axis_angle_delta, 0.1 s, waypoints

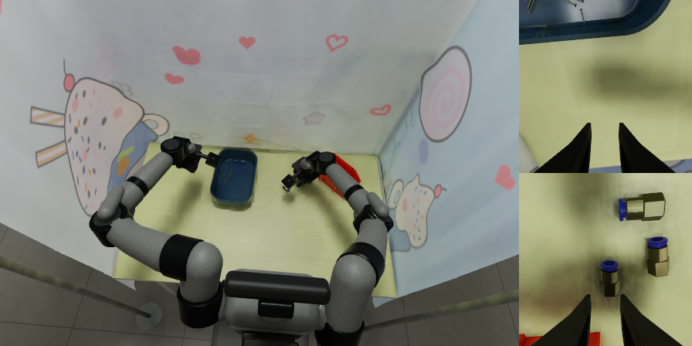R 530 -116 36, 0 -1 -100, 73 68 -1, 24. L 478 309 153, 1 0 -100, -99 13 -1, 22. Camera -100 34 1182, 49 2 -87, 8 -100 2

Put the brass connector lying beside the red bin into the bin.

right position: 0.1 0.2 -0.4; rotation: 0.50 -0.70 0.51 0.9; gripper: 2.4
left rotation: 0.78 0.63 -0.04 0.4; gripper: 2.2
